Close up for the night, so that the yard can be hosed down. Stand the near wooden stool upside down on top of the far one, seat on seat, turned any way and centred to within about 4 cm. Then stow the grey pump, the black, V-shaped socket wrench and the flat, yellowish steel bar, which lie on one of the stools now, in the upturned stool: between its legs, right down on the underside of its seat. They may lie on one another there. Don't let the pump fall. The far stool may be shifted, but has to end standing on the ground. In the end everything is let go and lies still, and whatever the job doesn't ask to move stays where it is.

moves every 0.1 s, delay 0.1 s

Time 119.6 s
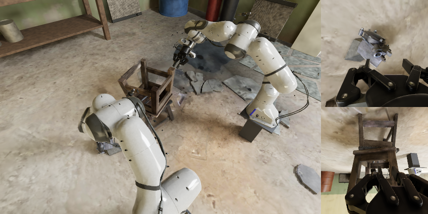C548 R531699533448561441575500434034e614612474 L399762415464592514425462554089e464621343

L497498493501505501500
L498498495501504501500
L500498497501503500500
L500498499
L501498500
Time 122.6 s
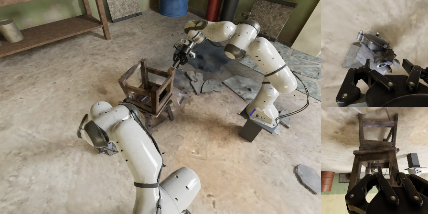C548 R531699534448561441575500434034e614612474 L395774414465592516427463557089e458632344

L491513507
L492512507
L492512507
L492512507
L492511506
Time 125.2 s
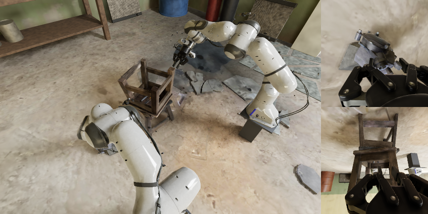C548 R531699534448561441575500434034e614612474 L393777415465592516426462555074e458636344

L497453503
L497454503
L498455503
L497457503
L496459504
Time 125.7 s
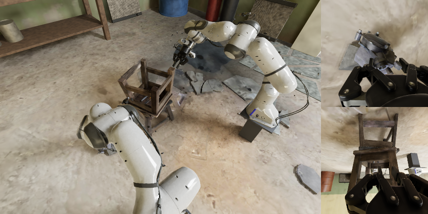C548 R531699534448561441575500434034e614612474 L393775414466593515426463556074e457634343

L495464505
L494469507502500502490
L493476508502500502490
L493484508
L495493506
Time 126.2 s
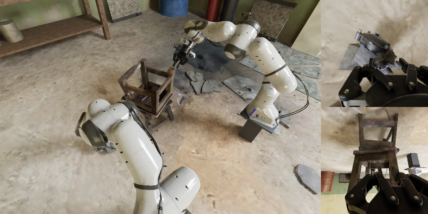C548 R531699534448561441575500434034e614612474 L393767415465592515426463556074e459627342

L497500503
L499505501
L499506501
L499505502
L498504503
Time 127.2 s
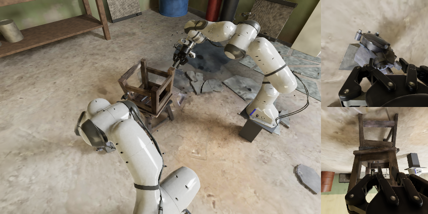C548 R531699534448561441575500434034e614612474 L393766415465592515426462556074e459626341

L497500504
L498500502
hold
hold
hold
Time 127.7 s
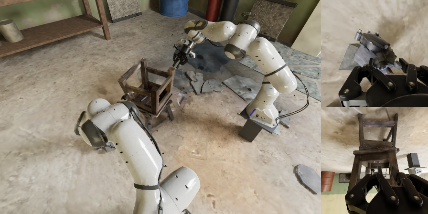C548 R531699534448561441575500434034e614612474 L392766416464592516427462556074e459626341

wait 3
L501492500
L502485500
L505472501500502500490
L507461502
L512447501500504500490
L518437497499504500490
L524431494498505499490
L528428492497506499490
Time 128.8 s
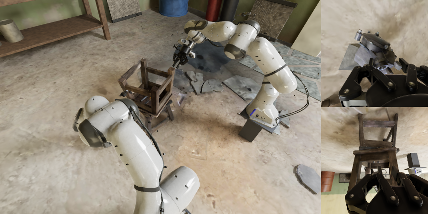C548 R531699534448561441575500434034e614612474 L392756420464591520429459558074e459622339

L531427491497506499490
L532428490496507499490
L532429490496507500490
L532430491497507500490
L532431492497507500490
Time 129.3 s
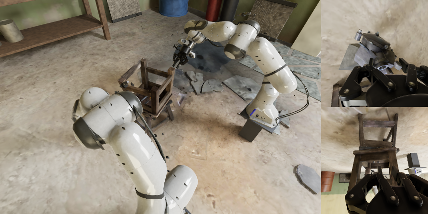C548 R531699534448561441575500434034e614612474 L399730424467591523435460565074e465604329

L531431492497507500490
L530430493498507500490
L528430494498507501490
L527429494498507501490
L526429495498507501490
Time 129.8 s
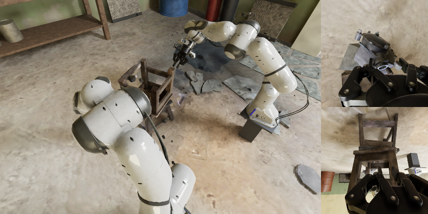C548 R531699534448561441575500434034e614612474 L409707426470592526442461571074e472592319

L526429496498507501490
L525429497498507502490
L525429498499506502490
L524429500499506502490
L524429502499506502490
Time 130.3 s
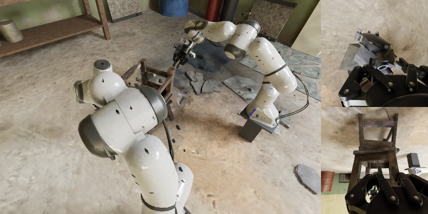C548 R531699534448561441575500434034e614612474 L417685428473592529450461577074e483584312

L523429504499506502490
L523428508500506501490
L522427512501507501490
L523427516501507501490
L523428519501507501490
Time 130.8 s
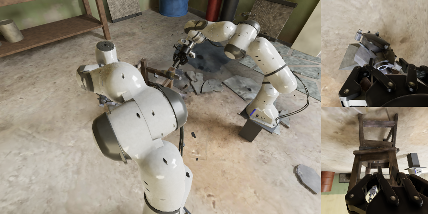C548 R531699534448561441575500434034e614612474 L428664431476592530459462583074e493579307

L525431523501507501490
L527433527501507500490
L530439534501508500490
L532444539502508499490
L531453542502508499490
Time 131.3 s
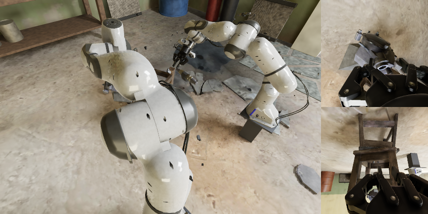C548 R531699534448561441575500434034e614612474 L439646437477592532468462587074e498578306

L528462544502507498490
L519471541502506499490
L515477543502504499490
L514481545502504499490
L513482543502502499490
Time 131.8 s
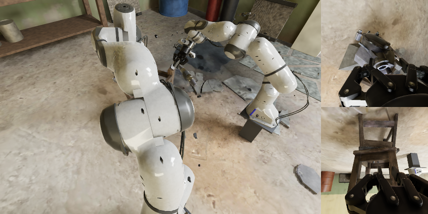C548 R531699534448561441575500434034e614612474 L454636450482592535480462590074e496580311

L516484545502502498490e482520537
L518486547502501498490e485522539
L516487544502501498490
L517491546502501499490
L517494547502501499490
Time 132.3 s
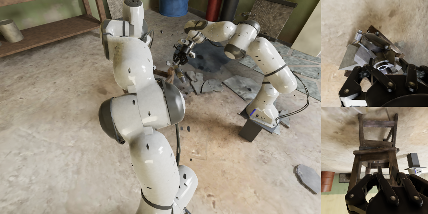C548 R531699534448561441575500434034e614612474 L465635462486592536488462592074e492584320

L514495544
L515498544502500499490
L514499543502500499490
L512499540
L505496531
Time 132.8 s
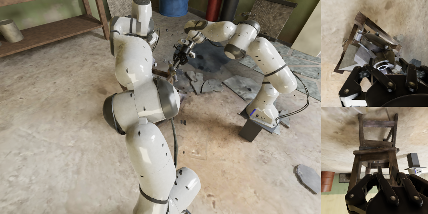C548 R531699534448561441575500434034e614612474 L475637474489592537494462592074e490591330

L502496528502497500490
L501496524501497500490
L500495523501497501490
L501496522501497501490
L501496520502497500490
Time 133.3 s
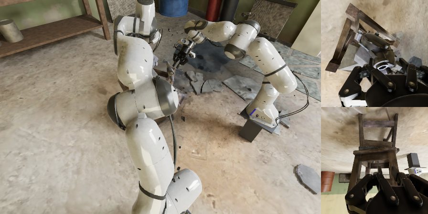C548 R531699534448561441575500434034e614612474 L479639480490592537496462593074e490596337

L500496518502497500490
L500496517502497500490
L499496516501497501490
L500496516501497501490
L499496515501497501490
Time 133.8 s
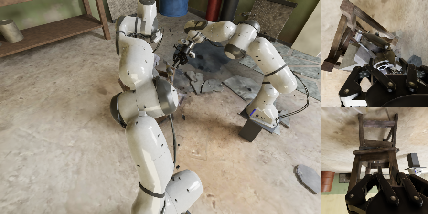C548 R531699534448561441575500434034e614612474 L481640483491592538497462593074e490599340

L498495513502497501490
L496494511502497501490
L494494509501497501490
L494493509501497502490
L494494509501497502490
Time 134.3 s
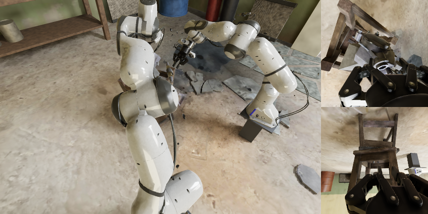C548 R531699534448561441575500434034e614612474 L482641485491592537497462593074e490601342

L496494509502497501490
L497493507502497500490
L497493504502497499490
L497494501
L498496499
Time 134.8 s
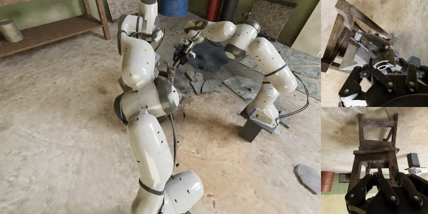C548 R531699534448561441575500434034e614612474 L481640487490592538496461592074e491603344

L499499499
L501501498
L501501499
L501501499
L501501499
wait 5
L500508496
L499514494
L498525492
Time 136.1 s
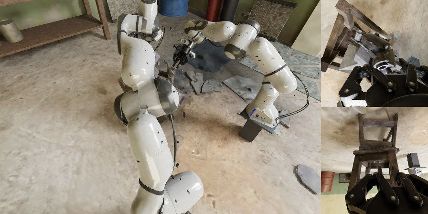C548 R531699534448561441575500434034e614612474 L481640487490592538495461592074e491603344

L496532491501499501490
L496538490
L497542490
L497530490
L497530490
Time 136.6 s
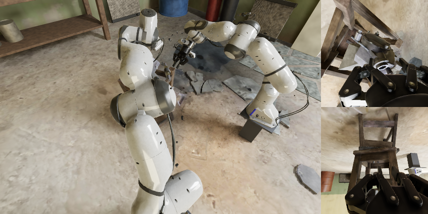C548 R531699534448561441575500434034e614612474 L481652487490592538494461592074e489602343

L496531491
L496523492
L496528492
L496532492
L497525493
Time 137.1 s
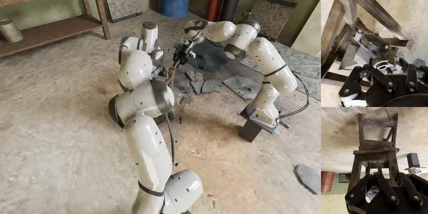C548 R531699534448561441575500434034e614612474 L481667486489592538495462592074e487602342

L497530494
L498534496
L498527497
L498532498
L498535499
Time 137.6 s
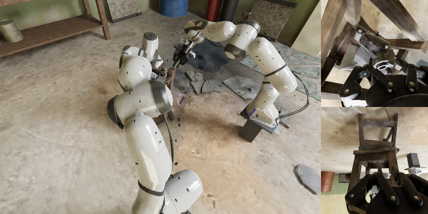C548 R531699534448561441575500434034e614612474 L480680485489592537495462592074e486603343

L499534499
L499533499
L501528499
L501523500
L502517500
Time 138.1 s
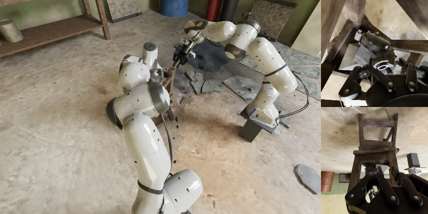C548 R531699534448561441575500434034e614612474 L479693485489592537495462592074e484607345

L502513500
L502509500
L502507499
L502506499
L502505499
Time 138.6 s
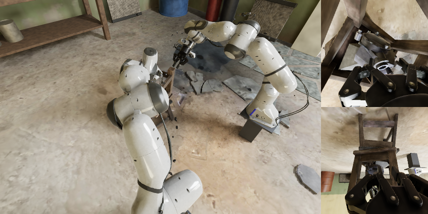C548 R531699534448561441575500434034e614612474 L479700485489592538495462592074e484609347

L502504499
L502503499
L502502499
L502502499
L502502499
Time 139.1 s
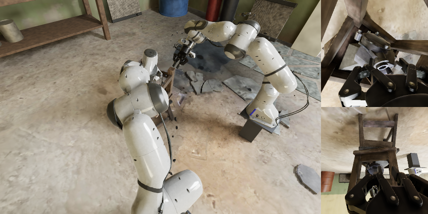C548 R531699534448561441575500434034e614612474 L479701485489592538495462592074e484610347

L502502499
L502503499
L502504499
L502504499
L502504499
L502505499
L502505498
L502505498
L503505498
L504505498
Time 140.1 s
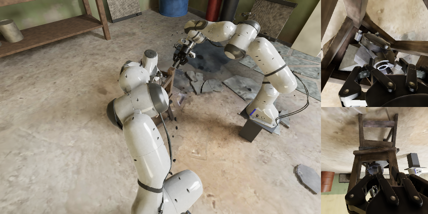C548 R531699534448561441575500434034e614612474 L479702485488591539495460592074e484610347

L504505498
L504505498
L504505498
L504505498
L504505498
L504505498
L504505498
L504505498
L504504498
L504505498
L502502499
L501500499500500500490
L500500499500500500516
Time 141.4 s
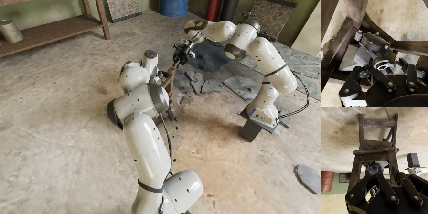C548 R531699534448561441575500434034e614612474 L479702485488591539495460591074e484609347

L501500499500500500516
L500500499500500500516
L497502497499500501509
L490505493
L485507492497499501500
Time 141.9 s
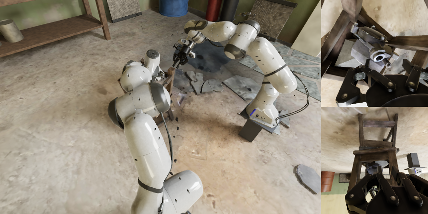C548 R531699534448561441575500434034e614612474 L483700487489590542495457590089e485609347

L485507492497499501500
L488506492497500501500
L493504494
L498502497
hold
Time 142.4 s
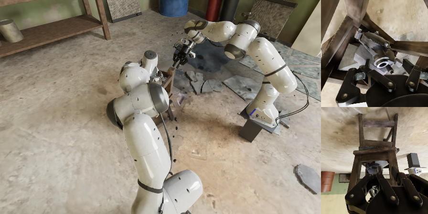C548 R531699534448561441575500434034e614612474 L479702485488591540493459591089e484609346

L502499500
L502499501
L503490497
L504482494
L504472489
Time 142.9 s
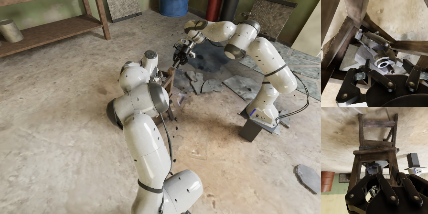C548 R531699534448561441575500434034e614612474 L479701485488591540495459591089e484608346

L504465485
L503456485
L502449486
L502441489
L502435492
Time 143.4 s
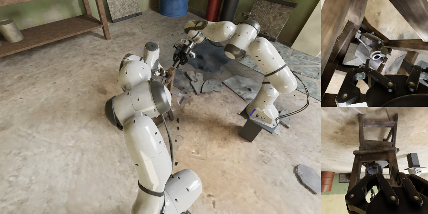C548 R531699534448561441575500434034e614612474 L480686482487591540496459591089e485602341

L502432492
L501429494
L502428492
L502426489
L503431488
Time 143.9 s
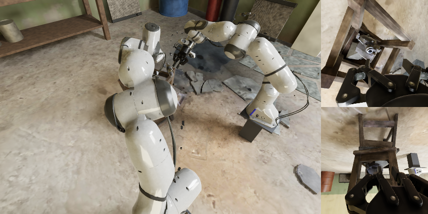C548 R531699534448561441575500434034e614612474 L481660478486591539496460591089e489593333

L503436487
L502450490500500497500
L502462493500500497500
L501479498501500496500
L501490503501500496500
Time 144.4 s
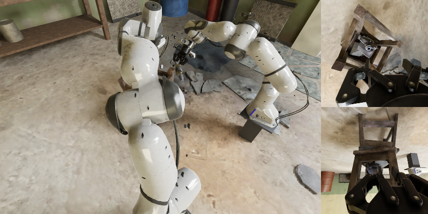C548 R531699534448561441575500434034e614612474 L481639472484591539496460592089e493588327

L500497505501501496500
L500499505501501496500
L500499505501501496500
L501499505501500496500
L500498506501500496500
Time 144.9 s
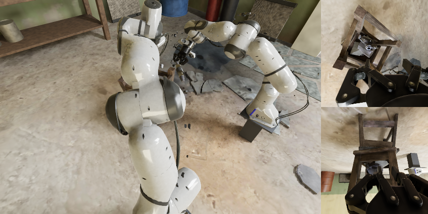C548 R531699534448561441575500434034e614612474 L481638472485591539496460592089e493588327

L501498506
L501499506
L501501505
L501501503
hold
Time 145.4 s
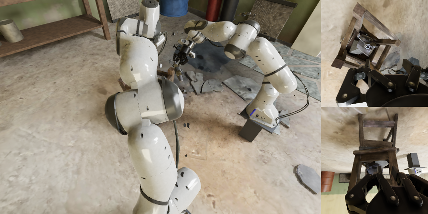C548 R531699534448561441575500434034e614612474 L481637473488591540494459591089e492588327

hold
hold
hold
hold
hold
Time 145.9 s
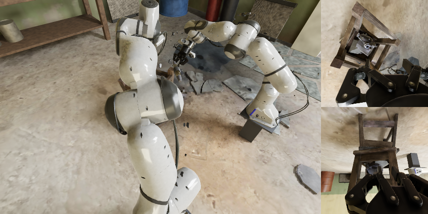C548 R531699534448561441575500434034e614612474 L482637474488591540494459591089e492589328

hold
hold
hold
hold
hold
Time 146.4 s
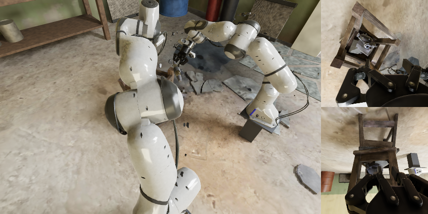C548 R531699534448561441575500434034e614612474 L482637474488591540494459591089e492589328

hold
hold
hold
hold
hold
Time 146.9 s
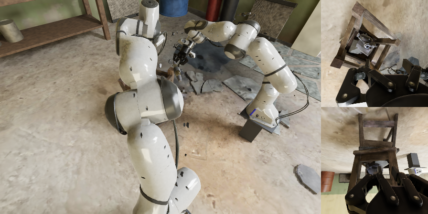C548 R531699534448561441575500434034e614612474 L482637474488591540494459591089e492589328

done
